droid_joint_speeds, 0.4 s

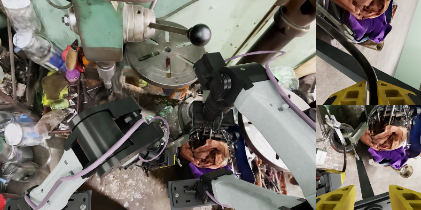R joints 11 72 56 -75 13 19, 188 -223 514, 1 -23 -97, -15 -96 23, 37. L joints -58 129 35 48 38 -68, 106 -149 319, -24 -79 -56, 3 -59 81, 9. Camera 21 39 1013, 41 -21 -89, -10 -98 19

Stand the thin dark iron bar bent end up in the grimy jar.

[0.00, 0.00, 0.00, 0.00, 0.00, 0.00, 0.60, 0.04, 0.55, 0.27, 0.21, 0.05, 0.04, 1.00]
